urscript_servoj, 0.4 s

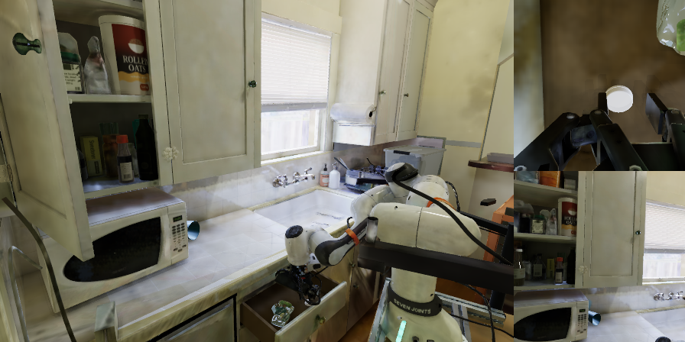R joints 86 -80 -120 -141 -114 103 148, 358 -118 -157, -9 -23 -97, 99 -13 -6, 42. Camera 1 806 632, 53 -81 -24, -84 -55 0
servoj([1.5084, -1.3941, -2.0887, -2.4530, -1.9828, 1.8011, 2.5822])
rq_move(133)

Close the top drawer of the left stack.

servoj([1.3802, -1.2859, -1.8349, -2.5990, -1.7597, 1.7072, 2.5121])
rq_move(132)
